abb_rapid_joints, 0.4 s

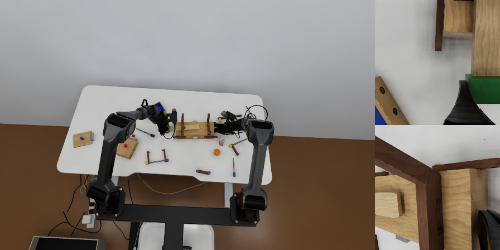R joints -2 142 -78 70 40 -60, 434 -195 46, 23 58 -78, 0 -80 -60, 0. L joints -20 134 -84 -25 34 85, 420 93 71, 3 -25 -97, -99 -11 0, 44. Camera -146 -27 1200, 47 0 -89, 5 -100 2
T_ROB_R: MoveAbsJ [-2.2,141.6,-77.9,69.6,39.6,-59.9], vmax, fine, tool0;
T_ROB_R: g_MoveTo 0.0;
T_ROB_L: MoveAbsJ [-20.3,134.4,-83.6,-25.4,34.2,84.6], vmax, fine, tool0;
T_ROB_L: g_MoveTo 43.8;

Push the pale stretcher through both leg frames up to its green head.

T_ROB_R: MoveAbsJ [-1.9,141.8,-78.3,69.1,41.3,-59.6], vmax, fine, tool0;
T_ROB_L: MoveAbsJ [-19.2,135.4,-85.6,-26.1,36.3,88.5], vmax, fine, tool0;
T_ROB_L: g_MoveTo 0.0;
